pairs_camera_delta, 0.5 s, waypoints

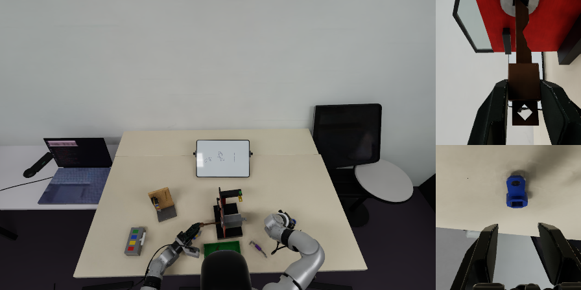R 322 341 969, 62 28 74, -46 -64 62, 38. L -83 344 918, 69 -57 45, 2 63 77, 26. Camera 1009, -2 -67 -75

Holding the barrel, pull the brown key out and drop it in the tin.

R: position x=+0 y=-1 z=+1 rotation rx=+0.3 ry=-0.4 rz=-0.1 grip=+1 | L: position x=+10 y=+0 z=+0 rotation rx=-0.3 ry=-0.1 rz=+0.0 grip=-26
